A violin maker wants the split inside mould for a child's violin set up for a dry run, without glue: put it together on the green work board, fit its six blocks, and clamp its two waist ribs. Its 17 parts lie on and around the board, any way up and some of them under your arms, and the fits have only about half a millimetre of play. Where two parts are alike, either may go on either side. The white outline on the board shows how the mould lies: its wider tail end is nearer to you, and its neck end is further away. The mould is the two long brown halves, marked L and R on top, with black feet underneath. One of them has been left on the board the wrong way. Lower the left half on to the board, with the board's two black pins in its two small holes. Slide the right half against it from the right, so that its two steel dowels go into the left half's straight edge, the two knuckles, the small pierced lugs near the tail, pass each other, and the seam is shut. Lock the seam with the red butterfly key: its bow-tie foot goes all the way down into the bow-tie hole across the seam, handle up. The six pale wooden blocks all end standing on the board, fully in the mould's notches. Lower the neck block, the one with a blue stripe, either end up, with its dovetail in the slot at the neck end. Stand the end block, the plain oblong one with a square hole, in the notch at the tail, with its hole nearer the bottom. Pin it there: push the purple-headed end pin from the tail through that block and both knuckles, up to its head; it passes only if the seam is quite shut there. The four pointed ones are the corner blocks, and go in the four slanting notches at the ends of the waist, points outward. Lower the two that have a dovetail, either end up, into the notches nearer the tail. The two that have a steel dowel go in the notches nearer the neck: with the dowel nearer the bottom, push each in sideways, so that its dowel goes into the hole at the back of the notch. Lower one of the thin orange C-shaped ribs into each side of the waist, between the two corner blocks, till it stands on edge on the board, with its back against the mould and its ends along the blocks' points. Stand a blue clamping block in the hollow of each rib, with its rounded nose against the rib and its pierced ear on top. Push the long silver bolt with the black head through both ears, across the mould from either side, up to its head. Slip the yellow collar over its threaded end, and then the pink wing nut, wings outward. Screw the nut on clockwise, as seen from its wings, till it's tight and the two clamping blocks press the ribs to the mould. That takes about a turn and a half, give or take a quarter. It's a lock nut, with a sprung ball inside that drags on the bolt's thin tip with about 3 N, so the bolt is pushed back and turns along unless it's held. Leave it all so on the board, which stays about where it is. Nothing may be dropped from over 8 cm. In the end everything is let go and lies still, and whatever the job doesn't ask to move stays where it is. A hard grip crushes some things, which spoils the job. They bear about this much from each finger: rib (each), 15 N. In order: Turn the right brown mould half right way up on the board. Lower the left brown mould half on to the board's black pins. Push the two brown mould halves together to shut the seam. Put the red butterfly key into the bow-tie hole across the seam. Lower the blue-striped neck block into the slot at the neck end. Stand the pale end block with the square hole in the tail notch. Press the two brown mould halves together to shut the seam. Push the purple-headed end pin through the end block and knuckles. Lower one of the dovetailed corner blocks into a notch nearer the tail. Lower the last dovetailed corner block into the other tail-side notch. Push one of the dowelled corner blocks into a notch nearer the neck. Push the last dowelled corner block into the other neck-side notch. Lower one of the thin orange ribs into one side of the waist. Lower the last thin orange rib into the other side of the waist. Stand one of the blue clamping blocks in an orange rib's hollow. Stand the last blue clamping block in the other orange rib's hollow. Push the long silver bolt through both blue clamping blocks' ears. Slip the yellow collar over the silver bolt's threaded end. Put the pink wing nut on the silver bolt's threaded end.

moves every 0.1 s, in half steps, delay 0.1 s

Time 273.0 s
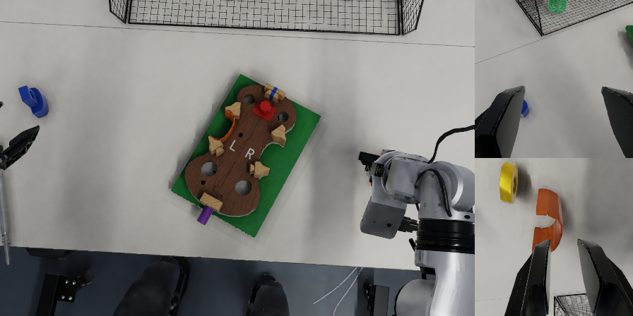C577 R552696293505597526403498525021e551645242 L423665305547550573584500446059e402651230

R504524499
R503524497e499498502
R505520497e499496502
R503512495498502499484
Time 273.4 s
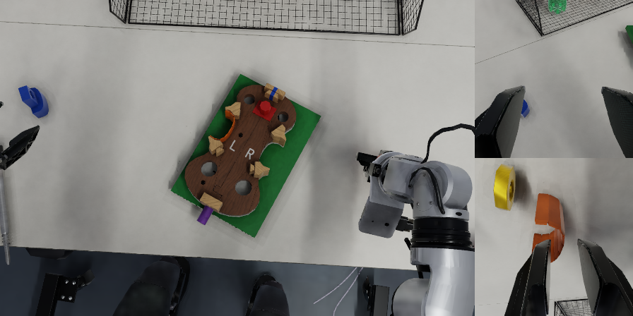C577 R553699293506597525403499525021e550645242 L423665305547550573584500446059e402651230

R498506499498502500484
R498504500500500500492
R500504498
hold
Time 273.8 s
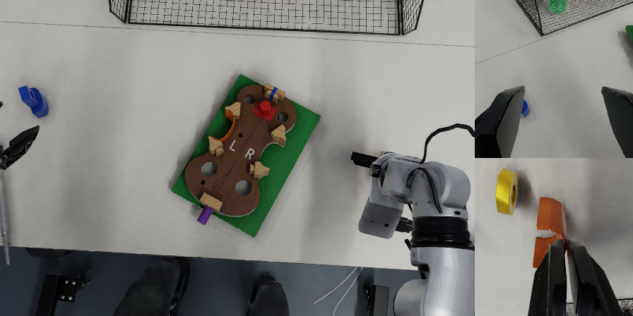C577 R553700293506597525403499526003e551645242 L423665305547550573584500446059e402651230

R501504498
R501504498
R501504498
R501504498
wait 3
R500486498
R498470499
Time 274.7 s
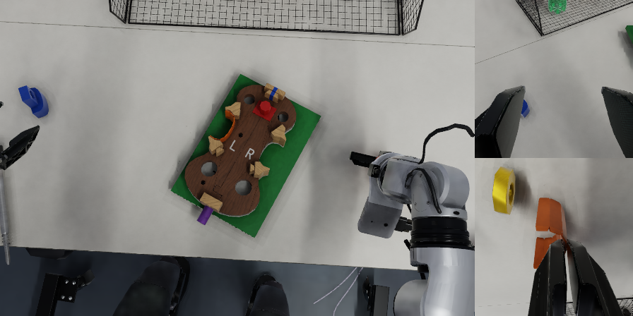C577 R553700293507597525403500526003e551645242 L423665305547550573584500446059e402651230

R482448502
R461430511503502505500
R438432516504502507500
R424440516504502507500
